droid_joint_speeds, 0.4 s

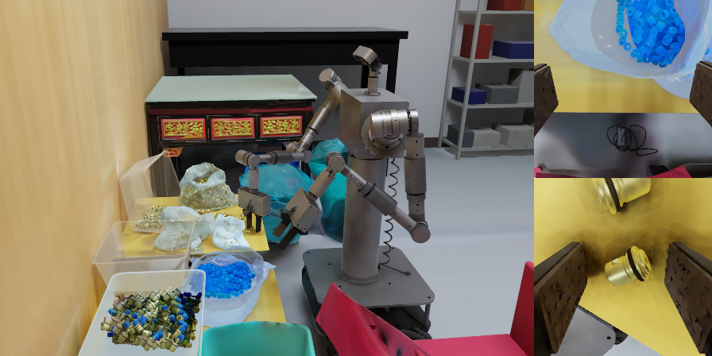R joints 141 -117 -93 -59 5 100 -3, 419 -30 18, 1 0 -100, 64 -76 1, 44. L joints 93 112 -87 -137 8 95 -13, 372 454 210, 58 3 -81, 3 -100 -1, 78. Camera 552 1775 902, -10 -93 -34, -99 10 0

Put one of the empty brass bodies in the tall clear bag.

[0.00, 0.02, -0.05, 0.01, 0.04, -0.03, 0.03, 1.00, 0.00, 0.00, 0.00, 0.00, 0.00, 0.00, 0.00, 0.00]
